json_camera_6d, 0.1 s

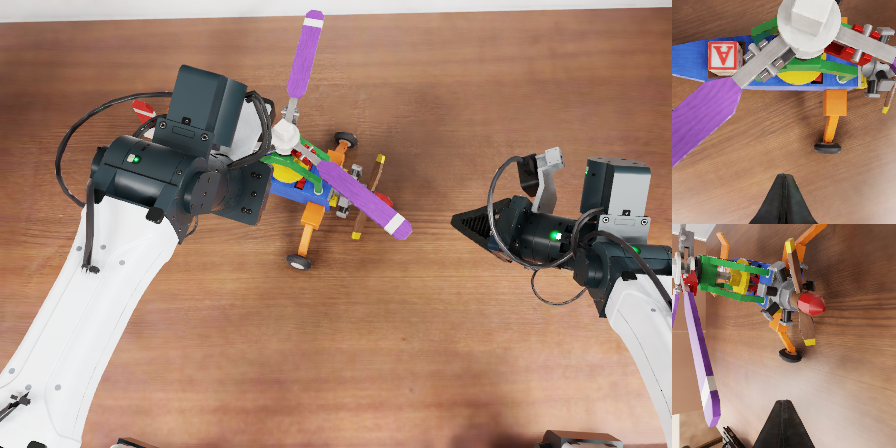R 158 -3 782, -77 -19 61, 55 29 79, 0. L -111 -47 742, 14 -5 99, 95 29 -12, 0. Camera 904, -1 -36 -93
{"right": {"position": [0.158, -0.003, 0.782], "rotation": [0.325, -0.939, 0.114, 0.548, 0.286, 0.786], "gripper": 0.000}, "left": {"position": [-0.111, -0.047, 0.742], "rotation": [0.278, -0.956, -0.089, 0.951, 0.287, -0.116], "gripper": 0.000}}

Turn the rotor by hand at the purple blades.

{"right": {"position": [0.158, -0.003, 0.782], "rotation": [0.326, -0.938, 0.116, 0.547, 0.287, 0.786], "gripper": 0.000}, "left": {"position": [-0.125, -0.069, 0.730], "rotation": [0.237, -0.968, -0.084, 0.964, 0.245, -0.100], "gripper": 0.000}}
